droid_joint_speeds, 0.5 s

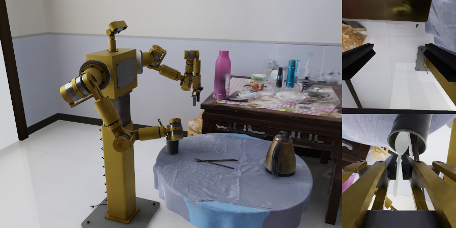R joints -63 83 87 -72 64 99 78, 337 22 135, -30 78 -54, -82 -50 -26, 9. L joints 34 48 -63 -114 -76 135 -69, 350 492 182, 1 0 -100, 1 -100 0, 91. Camera 945 -1673 920, -32 88 -34, 94 35 0

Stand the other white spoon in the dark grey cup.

[-0.01, 0.00, 0.00, 0.13, 0.00, -0.05, -0.11, 0.75, 0.00, 0.00, 0.00, 0.00, 0.00, 0.00, 0.00, 0.00]
